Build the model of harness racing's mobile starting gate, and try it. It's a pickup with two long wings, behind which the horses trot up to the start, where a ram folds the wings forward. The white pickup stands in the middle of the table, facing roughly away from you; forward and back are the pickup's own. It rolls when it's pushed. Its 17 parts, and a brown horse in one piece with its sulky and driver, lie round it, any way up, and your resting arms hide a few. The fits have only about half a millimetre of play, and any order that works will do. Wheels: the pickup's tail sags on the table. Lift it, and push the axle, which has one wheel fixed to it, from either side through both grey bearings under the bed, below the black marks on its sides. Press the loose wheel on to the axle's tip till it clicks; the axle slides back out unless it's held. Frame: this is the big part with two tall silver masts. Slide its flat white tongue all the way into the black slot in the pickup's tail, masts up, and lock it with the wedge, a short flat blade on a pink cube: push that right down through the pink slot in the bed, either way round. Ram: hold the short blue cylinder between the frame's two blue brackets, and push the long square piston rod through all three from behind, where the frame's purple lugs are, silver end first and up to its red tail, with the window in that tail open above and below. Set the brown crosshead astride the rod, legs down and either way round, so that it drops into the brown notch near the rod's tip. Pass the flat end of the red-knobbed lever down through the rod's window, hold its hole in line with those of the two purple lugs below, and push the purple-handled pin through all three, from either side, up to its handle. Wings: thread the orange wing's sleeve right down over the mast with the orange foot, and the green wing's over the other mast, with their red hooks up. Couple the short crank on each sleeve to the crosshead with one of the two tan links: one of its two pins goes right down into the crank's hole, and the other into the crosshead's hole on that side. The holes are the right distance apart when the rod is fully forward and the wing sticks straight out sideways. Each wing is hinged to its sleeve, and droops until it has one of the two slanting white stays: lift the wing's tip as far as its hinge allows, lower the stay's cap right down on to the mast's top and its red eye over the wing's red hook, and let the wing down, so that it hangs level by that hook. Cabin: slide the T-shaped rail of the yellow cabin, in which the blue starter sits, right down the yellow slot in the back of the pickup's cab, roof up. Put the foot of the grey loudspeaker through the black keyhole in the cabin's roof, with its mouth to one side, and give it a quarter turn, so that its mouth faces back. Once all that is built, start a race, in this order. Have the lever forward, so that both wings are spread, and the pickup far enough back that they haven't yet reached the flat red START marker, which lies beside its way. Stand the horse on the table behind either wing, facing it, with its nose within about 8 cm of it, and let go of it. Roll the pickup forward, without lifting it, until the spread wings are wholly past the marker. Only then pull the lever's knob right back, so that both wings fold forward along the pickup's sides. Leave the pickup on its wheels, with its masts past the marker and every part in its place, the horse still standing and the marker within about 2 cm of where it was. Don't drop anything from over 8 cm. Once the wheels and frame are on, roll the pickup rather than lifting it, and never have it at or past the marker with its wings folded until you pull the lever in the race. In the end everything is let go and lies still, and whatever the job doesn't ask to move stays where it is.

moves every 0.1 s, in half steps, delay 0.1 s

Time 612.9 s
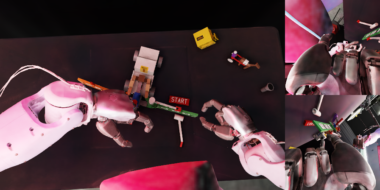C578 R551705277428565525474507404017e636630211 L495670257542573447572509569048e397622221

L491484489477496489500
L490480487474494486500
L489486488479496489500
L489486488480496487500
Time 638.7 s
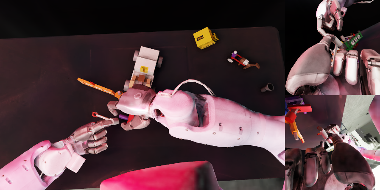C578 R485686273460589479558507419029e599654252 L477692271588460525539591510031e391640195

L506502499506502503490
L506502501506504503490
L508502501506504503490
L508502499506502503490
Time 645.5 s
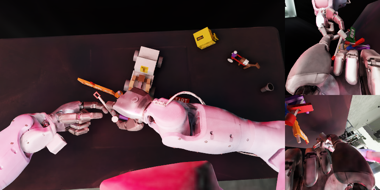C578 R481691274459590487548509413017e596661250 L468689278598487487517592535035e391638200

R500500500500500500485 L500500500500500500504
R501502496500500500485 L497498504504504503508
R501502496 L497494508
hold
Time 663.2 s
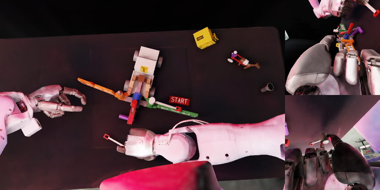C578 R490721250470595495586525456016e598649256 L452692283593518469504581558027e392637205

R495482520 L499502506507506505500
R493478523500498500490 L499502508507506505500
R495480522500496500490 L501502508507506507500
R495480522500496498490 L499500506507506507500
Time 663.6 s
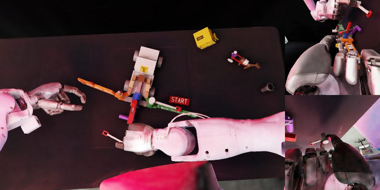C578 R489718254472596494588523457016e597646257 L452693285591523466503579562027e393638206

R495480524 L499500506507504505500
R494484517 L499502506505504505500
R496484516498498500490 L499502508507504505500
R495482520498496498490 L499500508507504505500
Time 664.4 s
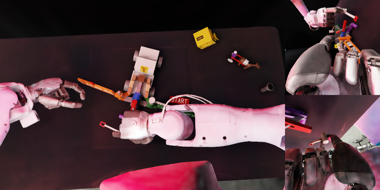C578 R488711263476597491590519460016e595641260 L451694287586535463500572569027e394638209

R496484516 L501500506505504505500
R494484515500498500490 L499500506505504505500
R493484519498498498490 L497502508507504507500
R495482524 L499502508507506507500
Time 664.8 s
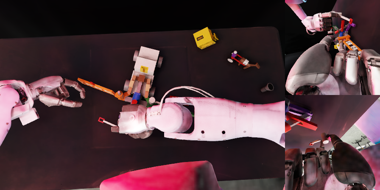C578 R487708266477597491591518462016e594639261 L451695288583541462500569573027e394638210

R495480524500498498490 L499502508507506505500
R495480524498496498490 L499502508507506505500
R493480521 L499502508507506507500e501488510
R494484515 L501500506507504505500e499488508
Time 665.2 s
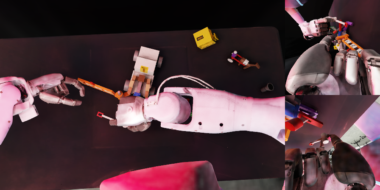C578 R486704271479597489592515464016e592637263 L451696289579547461500565576027e395638211

R496484518500498500490 L499500506507504505500
R495482522500496498490 L499504506507504507500
R493480521500496498490 L499502508507504507500
R493480521 L499502508507506505500
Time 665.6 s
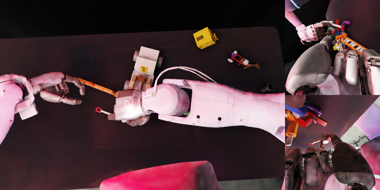C578 R486701275481598489593514466016e591635264 L450696290576552461499561579027e395636213

R495482524498498498490 L499502508507506505500
R495482524498496498490 L499502508507506507500
R494484515 L499502506507504505500
R494484515 L501502506507504505500
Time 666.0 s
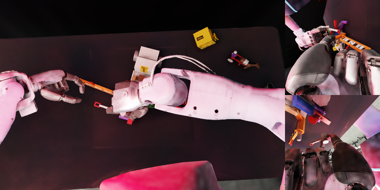C578 R485698280483598487594512468016e588633265 L450697292572558461500556583027e395636214

R495482520498498498490 L499502506507504507500
R495480522 L499500508507504507500
R493480521500496500490 L499502508507506505500
R493480523500496500490 L499502508507506505500
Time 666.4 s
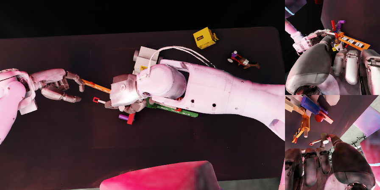C578 R484694284485598486594510469016e586631266 L449698293567563461500552585027e395636214

R493480523500496498490 L499502508507506507500
R494486515 L499502506505504505500
R494486515498498500490 L501502506507506507500
R495482520e483478506 L499504510511508510500
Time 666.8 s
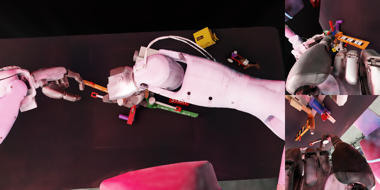C578 R483691288486598486595509471016e583628267 L449698294563568462501548588027e396636216

R495480522500496498490e481474506 L498504512513508510500
R495482524 L499504510513508510500
R494490513 L501502506507506505500
R494492513498498500490 L498504512513508510500
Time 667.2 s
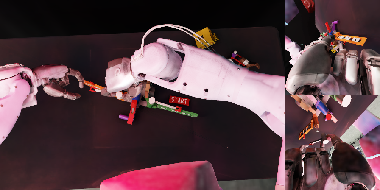C578 R482688293488598485596507473016e579625268 L449700296556575464503541591027e396635217

R495492522498496498490 L495508520522514519500
R493502519 L495508522523518521500
R496516514e479492503 L495508522523518521500
R497512506e486488502 L497508522523518521500
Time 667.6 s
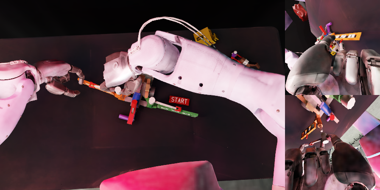C578 R481689296490598484596506474016e576625269 L447702299541586471509528596027e397634218

L497508522524516519500
L498504512515510510500
L499504510511510510500
L496506516516512514500
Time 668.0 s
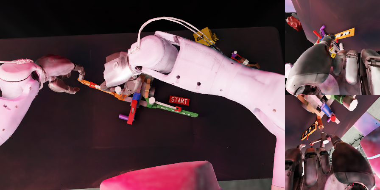C578 R481690297490598484596506474016e575623269 L446704303528594480516516597027e398634220

L498504514514510514500
L498504512513510512500
L498504514515510512500
Re494486501 L498504512515510512500
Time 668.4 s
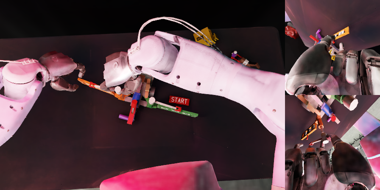C578 R481690297490598484596506474016e575623269 L445706305517598489522507597027e398633221

Re492484501 L499504510511506510500
L499506508507506507500
L499506508507506507500
L499504508507506505500
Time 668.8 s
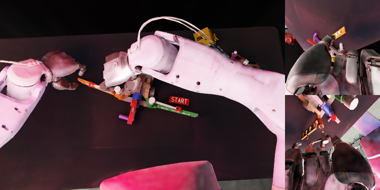C578 R481689297489598484596506474016e574622269 L444707307510599495527502596027e398633221

L499504508507504505500
L499504504505504505500
L501504504505504505500
L501504504
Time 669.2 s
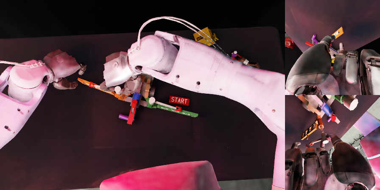C578 R481689297489598484596506474016e574621269 L444708308506600500530499595027e398633221

L499504504504502503500
Re492488501 L499506504
Re492486501 L499506504502502502500
L500506502504502503500e501492506
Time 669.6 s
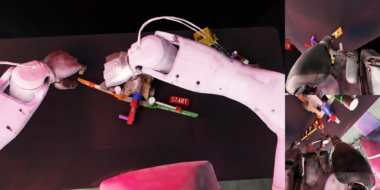C578 R481689297489598484596506474016e574620269 L444709309504600502532497595027e399633222

L502506502
L499504504504502503500
L501506504
L499504504
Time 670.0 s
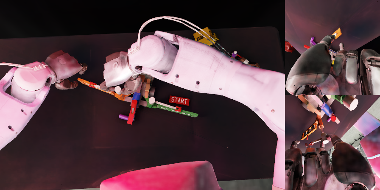C578 R481689297489598484596506474016e574620269 L444711310503600504533496594027e399633223

L500502502
hold
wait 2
L502508500
L500516500
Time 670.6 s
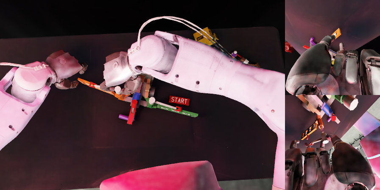C578 R481689297489598484596506474016e573619269 L444711310503600504533495594027e399633223

L500518500
L500516500
L500512500
L500512500
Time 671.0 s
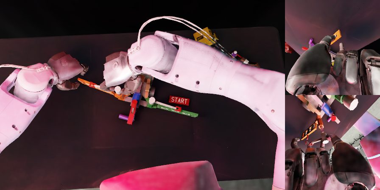C578 R481689297489598484596506474016e573619269 L444715310503600504534496594027e400634224

L500512502
L500508502
L500506500
L500508500
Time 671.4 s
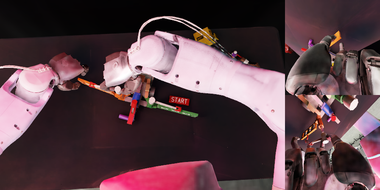C578 R481689297489598484596506474016e573619269 L444717310503600504533496594027e401635224

L500508500
L500506500
L500506500
L500508502
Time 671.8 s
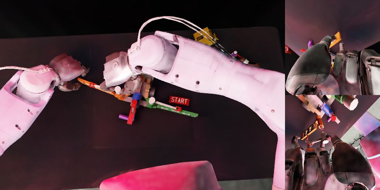C578 R481689297489598484596506474016e573619269 L444718310503600504534496594027e401636224

L500508502
L500506500
L500506500
L500506500502500500489
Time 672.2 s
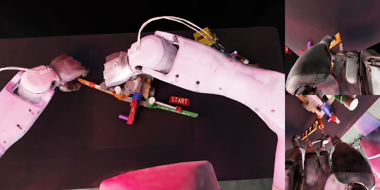C578 R481689297489598484596506474016e573619269 L444720310503600504533496594027e401636225

L500506500502500500489
L500508500
L500506500
L500502500500500500485
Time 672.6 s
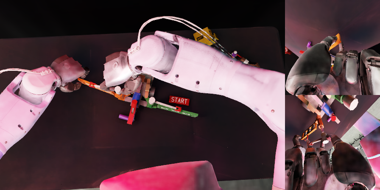C578 R481689297489598484596506474016e573619269 L444721310502600505534495594015e402637225

L500500502500500500485
L500500502500500502495
L500500500500500502495
L498500500500500500495
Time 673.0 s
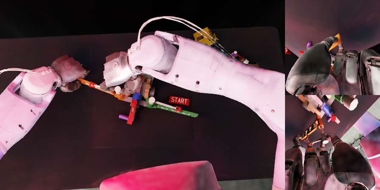C578 R481689297489598484596506474016e573619269 L444721310502600505534495594007e402637225

hold
hold
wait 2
L499492496501496506495
L497484492505494511495
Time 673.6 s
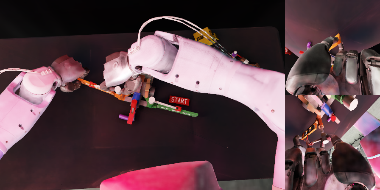C578 R481689297489598484596506474016e573619269 L444721310501600505533495594007e401637225

L495480489506492515495
L496478487506490517495
L498476486506490517495
L498478486506490517495
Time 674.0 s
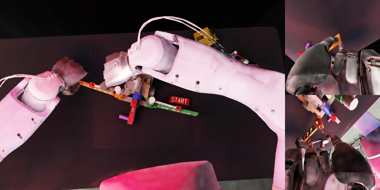C578 R481689297489598484596506474016e573619269 L443717307490599508528495596007e399634222

L500480488504490515495
L499482490504492515495
L501484492504494513495
L501488492503494508495
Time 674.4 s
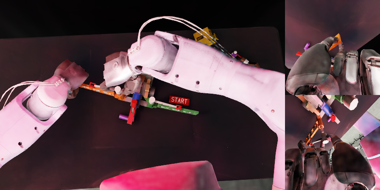C578 R481689297489598484596506474016e573619269 L443713305478597511522494597007e397632220

L501492494501496506495
L501494496501496504495
L500496500
hold
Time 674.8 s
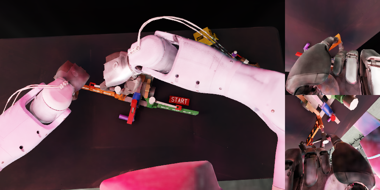C578 R481689297489598484596506474016e573619269 L443711304474596511519494598007e397632219

hold
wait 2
R500504500500496500490
R500506502500494500490
R500508502500494502490
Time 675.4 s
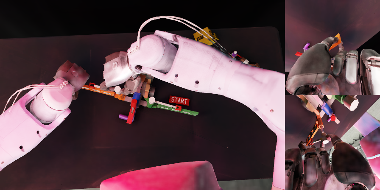C578 R481690297489598484597506476016e573619269 L443711304474596511519494598007e397632219

R500506500
R502506500
R500506500
R500506500
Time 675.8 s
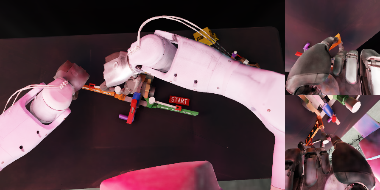C578 R481691297489598484597507478016e572620269 L443711304474596511519494598007e397632219

R500506500
R502506500e494490499
R502504500e494488501
R500502500
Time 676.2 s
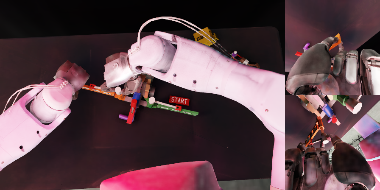C578 R481692297489598483597507478016e572620269 L443711304474596511519494598007e397632219

R500504500
R500504500
R500504500
R500504500
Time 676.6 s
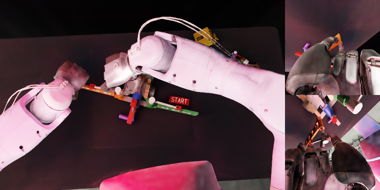C578 R481692297489598484597507478016e571619269 L443711304474596511519494598007e397632219

R500504500
R500506500
R500508500
R500510500
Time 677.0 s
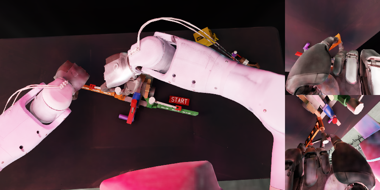C578 R481693297489598484597507478016e571620269 L443711304474596511519494598007e397632219

R500508500e494492501
R500506500e494490501
R500506500
R500508500
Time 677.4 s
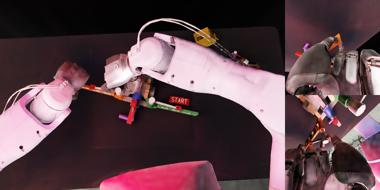C578 R481695297489598484597507478016e570619269 L443711304474596511519494598007e397632219

R500506500
R500504500
R500504500
R500504500
